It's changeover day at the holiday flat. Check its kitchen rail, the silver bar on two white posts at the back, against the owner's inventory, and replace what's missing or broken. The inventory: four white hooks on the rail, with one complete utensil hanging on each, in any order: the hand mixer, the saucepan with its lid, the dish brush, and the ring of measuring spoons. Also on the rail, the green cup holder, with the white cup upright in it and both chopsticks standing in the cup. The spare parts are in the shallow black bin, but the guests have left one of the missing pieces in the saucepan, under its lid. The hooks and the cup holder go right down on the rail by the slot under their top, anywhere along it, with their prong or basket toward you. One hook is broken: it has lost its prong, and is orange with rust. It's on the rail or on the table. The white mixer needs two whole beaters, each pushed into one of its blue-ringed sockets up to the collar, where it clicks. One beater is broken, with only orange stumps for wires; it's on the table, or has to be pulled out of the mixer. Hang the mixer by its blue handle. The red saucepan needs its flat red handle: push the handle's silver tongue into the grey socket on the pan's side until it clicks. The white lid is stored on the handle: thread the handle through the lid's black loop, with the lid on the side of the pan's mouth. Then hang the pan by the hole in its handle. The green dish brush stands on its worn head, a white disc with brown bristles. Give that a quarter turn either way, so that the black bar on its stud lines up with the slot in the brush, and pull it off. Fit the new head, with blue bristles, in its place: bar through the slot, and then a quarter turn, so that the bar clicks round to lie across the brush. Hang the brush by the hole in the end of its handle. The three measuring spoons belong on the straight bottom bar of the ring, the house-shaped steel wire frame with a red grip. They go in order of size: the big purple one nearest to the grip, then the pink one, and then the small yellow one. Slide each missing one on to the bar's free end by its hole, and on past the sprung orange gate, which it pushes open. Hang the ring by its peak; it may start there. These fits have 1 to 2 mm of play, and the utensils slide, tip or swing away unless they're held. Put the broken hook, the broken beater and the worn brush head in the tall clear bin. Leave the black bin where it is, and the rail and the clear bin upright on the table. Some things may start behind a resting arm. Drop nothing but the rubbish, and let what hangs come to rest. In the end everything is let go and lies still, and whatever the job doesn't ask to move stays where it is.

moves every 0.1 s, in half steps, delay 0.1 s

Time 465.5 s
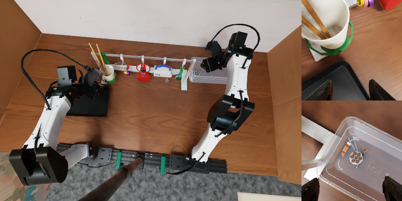C570 R579674368477586545589501545064 L441675336537577552583498444036

hold
hold
hold
hold
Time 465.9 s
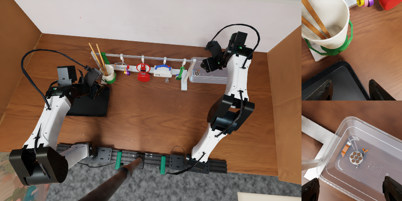C570 R579674368477586545589501545064 L441675336537577552583498444036

hold
hold
hold
hold
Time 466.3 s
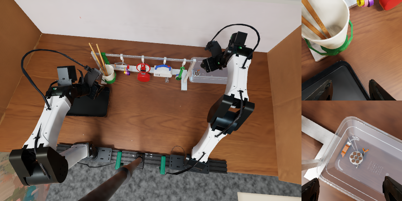C570 R579674368477586545589501545064 L441675336537577552583498444036

done
